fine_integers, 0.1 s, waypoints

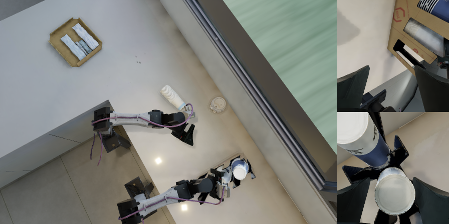R 424 -344 241, 84 -43 -34, -51 -84 -18, 82. L 380 -75 201, 49 -62 -61, 18 -61 77, 87. Camera 220 -142 1438, 12 20 -97, 86 -50 0
42391,-34381,24108,23170,-8003,16968,8168,37966,-7460,20150,22256,4831,4841,8700

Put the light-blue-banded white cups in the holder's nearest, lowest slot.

41325,-34409,27708,22418,-8077,17995,8242,37948,-7449,20119,22282,4845,4936,8697
